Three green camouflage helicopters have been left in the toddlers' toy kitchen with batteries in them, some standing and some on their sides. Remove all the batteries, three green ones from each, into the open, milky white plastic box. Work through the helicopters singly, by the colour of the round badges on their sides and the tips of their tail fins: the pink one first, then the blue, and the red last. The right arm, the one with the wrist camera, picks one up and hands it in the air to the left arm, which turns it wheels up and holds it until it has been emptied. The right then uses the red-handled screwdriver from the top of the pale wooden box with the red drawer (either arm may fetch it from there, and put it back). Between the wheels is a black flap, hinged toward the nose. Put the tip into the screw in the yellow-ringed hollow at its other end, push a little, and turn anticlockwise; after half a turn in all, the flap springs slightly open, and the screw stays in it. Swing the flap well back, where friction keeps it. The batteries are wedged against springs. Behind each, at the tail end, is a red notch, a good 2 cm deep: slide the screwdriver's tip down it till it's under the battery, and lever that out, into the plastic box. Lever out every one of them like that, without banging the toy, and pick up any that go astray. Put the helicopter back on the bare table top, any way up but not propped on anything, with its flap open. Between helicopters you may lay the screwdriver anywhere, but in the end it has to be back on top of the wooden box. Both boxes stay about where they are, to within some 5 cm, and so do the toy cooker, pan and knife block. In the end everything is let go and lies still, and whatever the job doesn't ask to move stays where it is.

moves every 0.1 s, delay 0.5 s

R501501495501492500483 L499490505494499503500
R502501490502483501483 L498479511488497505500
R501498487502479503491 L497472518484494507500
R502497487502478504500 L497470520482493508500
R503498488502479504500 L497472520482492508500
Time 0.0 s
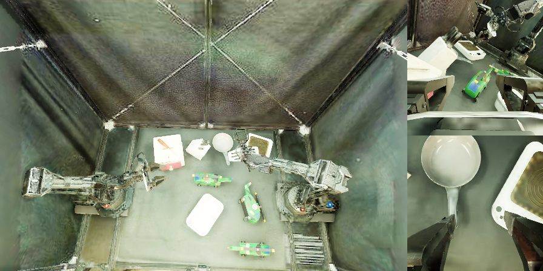C565 R547787361485587547596503526063 L462763326592524531462537585062

R503498489502479504500 L498474519481492507500
R502498488502479504500 L498476519482491507500
R503498488502480504500 L498479520482490508500
R502499488501480504500 L498483520483489509500
R502499488501481504500 L497485520483488509500
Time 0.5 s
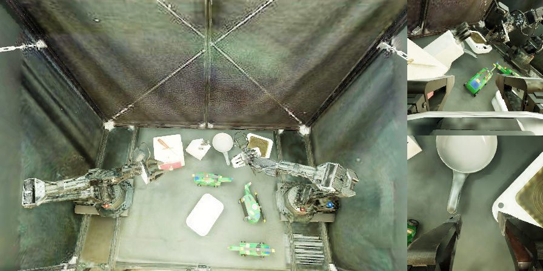C565 R548789356472586542585502553046 L460757331586541530452548573062

R502499488501481505500 L497488520484488508500
R502499487500481505500 L497489520485487508500
R502498488500483505500 L497491520485486509500
R502499488499483504500 L497493519486486509500
R503499487499482504500 L497495520487486509500
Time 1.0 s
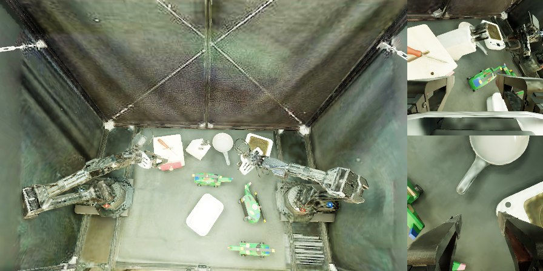C565 R549789351456584531559501581046 L459750340575561527435558549062

R503500487499482504500 L497496520487485508500
R503499487499482504500 L497498520488485508500
R503500486499482503500 L496500520488484509500
R502500487499481503500 L496501519489484509500
R503500486500480502500 L496503519489483509500
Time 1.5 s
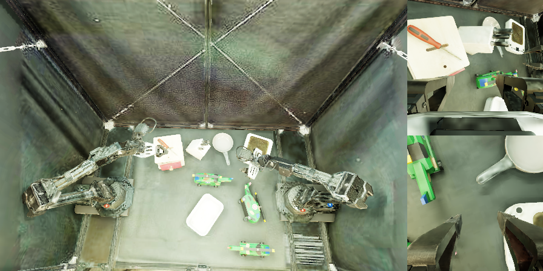C565 R550789345445582515526499597046 L457750348559577523419556520062

R504502486499480502500 L496504519490483508500
R503501486500480502500 L496506519490482508500
R502501487500480502500 L496508519491482509500
R502500486500480502500 L496509518491482509500
R502499488500480502500 L496510518492482509500
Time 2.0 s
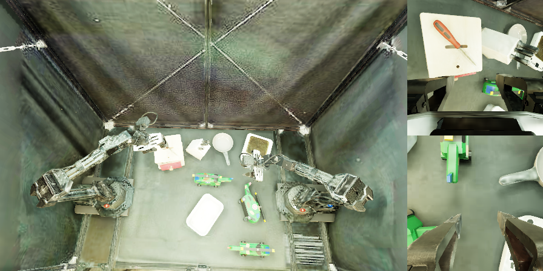C565 R551790339440580497491497600046 L455754356541589518411543489062

R501498489500479502500 L496511519493482509500
R501498490501479502500 L495514518493482509500
R501498489501479502500 L495516518493481509500
R501498489501479502500 L495519518493480509500
R501499489501478502500 L496521518494480509500
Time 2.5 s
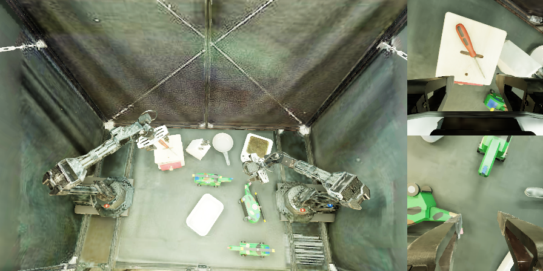C565 R553791332443579478458495590046 L453762363523597510412525460062

R501499488501478502500 L497511513497488505500
R501498487501478502500 L499500508500494502500
R501498486501477502500 L500493505
R501498487501477502500 L500492504
R501499487501477502500 L501492503
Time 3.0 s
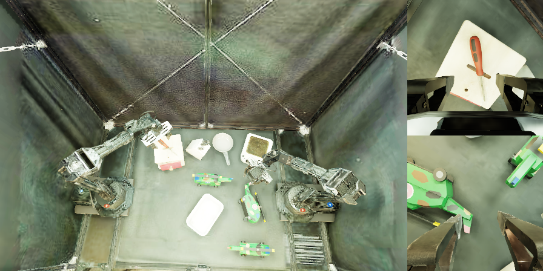C565 R554791326452579461429492570046 L451773370505600501425505435062

R501499487501478502500 L501492503
R499498491501486501500 L500494502
R499498492501487501500 L500494502
R499498492501486502500 L500495502
R499499492501486502500 L500497501
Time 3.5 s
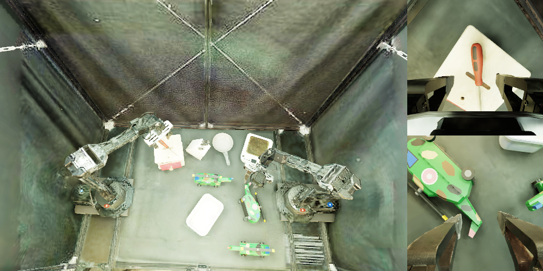C565 R556792320467579448410488541046 L450777372500600499429500429062

R499499492500487501500
R499498492500487501500
R500498492501486501500
R499498494501489501500
R498498497500494501500
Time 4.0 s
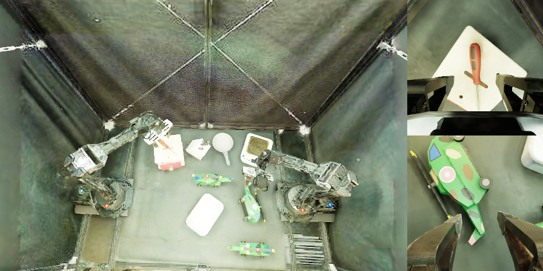C565 R557792315479580443402486517046 L450775373501600500430501429062

R497498498
R497498500
R497498500
R496498500
R497497500
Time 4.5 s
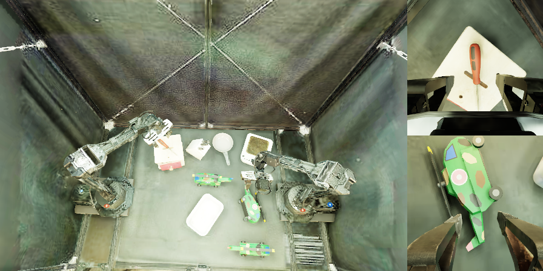C565 R558792311489580442401485498046 L450775373501600500430501428062

R497498500
R497498500
hold
hold
hold
hold
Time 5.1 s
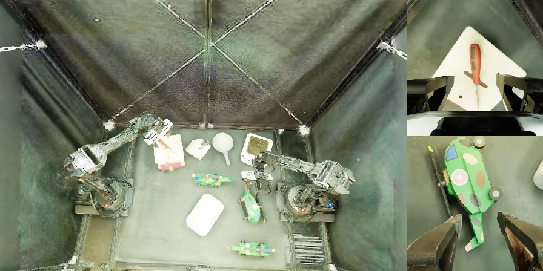C565 R557792311489580441401484497046 L450775373501600500430501428062

R498512502500503500500 L498512500499497500500
R496524503500505500500 L497524501500494500500
R496531503500505499500 L495526500499495500500
R500532501499504499500 L495524498498498501500
R502528500499503499500 L497518497
R503523500 L497515496
R503515500 L498512496
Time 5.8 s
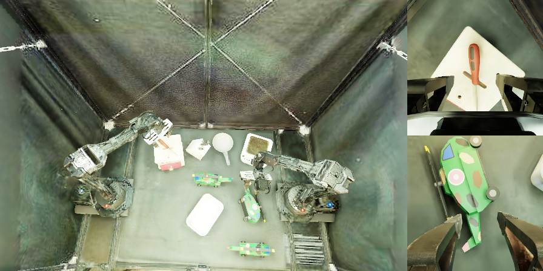C565 R556794312488580441401484498046 L450776374502600501432503427062

R504513499 L497510496
R504512499 L497509496
R505512498 L497508496
R505511498 L497508496
R505510498 L497507496
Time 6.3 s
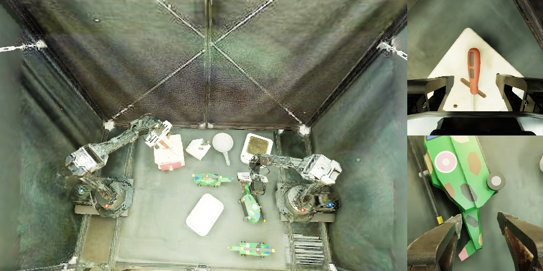C565 R554805313485580442401483502046 L450782375503600502434504425062

R506510497 L498505497
R506509497 L499503498
R506507498 L499502499
R505504498
R505502498
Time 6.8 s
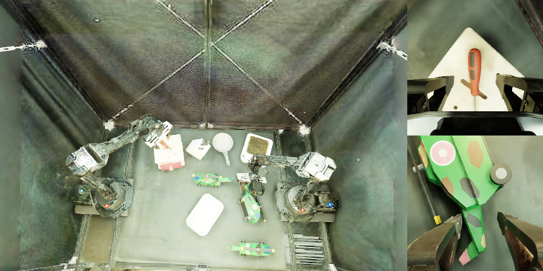C565 R553809313485580442401483502046 L449783374503600501434503425062

R505502498
R505502498
R505502498
R504501499
R503501499
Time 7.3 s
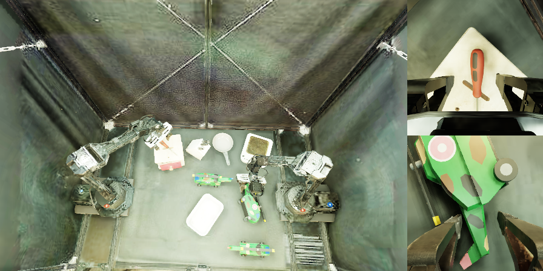C565 R554811313485580442401483502046 L449784374502600500434501425062

R502500500
hold
hold
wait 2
R500499500501500500460 L500499500500500500460
R500499500501500500460 L500500500500500500460
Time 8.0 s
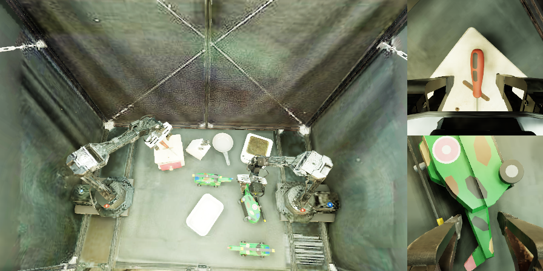C565 R555812313486580442401484503046 L449784374502600500434501425062

R500500500500500500468 L500500500500500500460
R500500500500501500477 L500500500500500500471
R499500499500501500477 L500500500500500500483
R499500500500500500477 L500500500500500500483
L500500500500500500483
R500487500 L501491498
R500474499 L503482498
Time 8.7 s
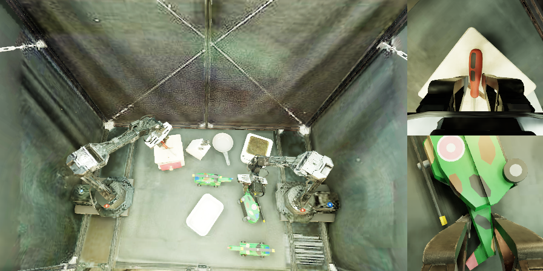C565 R555812313486580442401484503023 L449784374502600500434501425018

R499462497498502498490 L511481493
R497457496496504497490 L520483490
R495467498496503498490 L519488490
R493476496494505496490 L525491486
R493480492490509492490 L531493483
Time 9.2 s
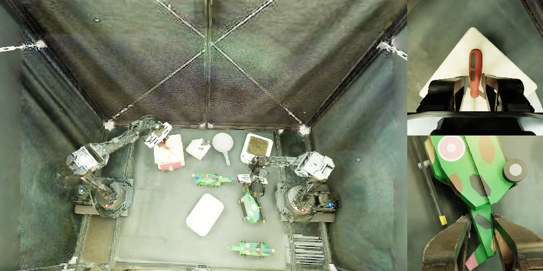C565 R555810312486580442401485503023 L448784373501600499434500425018

R493485494492507495490 L526494486
R491486493492507495490 L516496492501523499490
R490486491490510492490 L506496500501543499490
R489485489487512490490 L504497501501555499490
R490485488486512490490 L504496502501558499490
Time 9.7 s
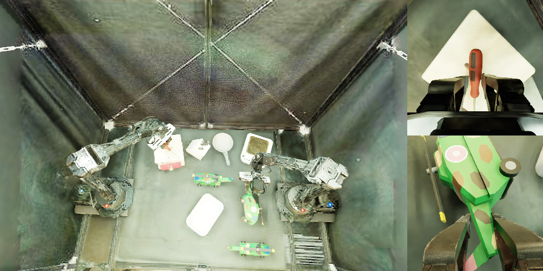C565 R556797310487577437401494513022 L455780369501600499435500424018

R490485487486512490490 L505496502501558499490
R490485487486512490490 L505496502501558499490
R489485487486512490490 L505496502501558499490
R489485487486512490490 L504496501501558499490
R490486487486512490490 L506495501501558498490
